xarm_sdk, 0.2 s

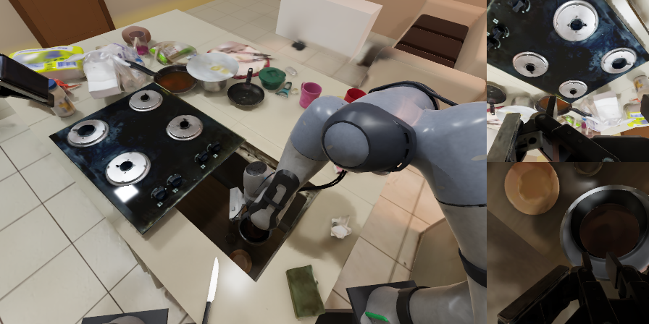R 361 -46 188, -17 -6 -98, 98 -6 -17, 22. L 353 390 848, 51 3 -86, -2 100 2, 88. Camera 57 82 1077, 57 -10 -81, -10 -99 5
right.set_servo_cartesian([361.2, -45.7, 187.8, -170.4, 3.9, 87.4])
right.set_gripper_position(217)
left.set_servo_cartesian([352.6, 390.3, 847.9, 178.5, 30.8, -179.8])
left.set_gripper_position(848)

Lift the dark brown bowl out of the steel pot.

right.set_servo_cartesian([354.4, -47.6, 144.7, -168.9, 5.9, 81.0])
right.set_gripper_position(212)
